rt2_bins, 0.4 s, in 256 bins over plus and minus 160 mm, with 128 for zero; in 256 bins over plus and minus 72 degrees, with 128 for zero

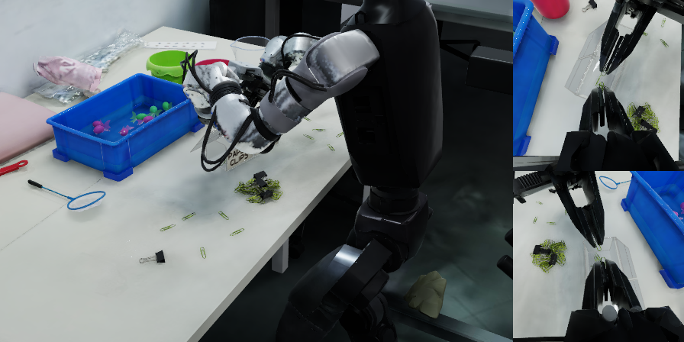R 308 -47 85, 22 73 -65, 95 -30 -2, 5. L 310 -6 88, 10 -60 -80, -99 -16 0, 6. Camera -390 1056 759, 43 -74 -52, -86 -51 0

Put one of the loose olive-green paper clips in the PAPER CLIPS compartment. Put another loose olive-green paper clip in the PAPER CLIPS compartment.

0 128 128 128 128 128 128 145 128 128 127 128 128 128 146
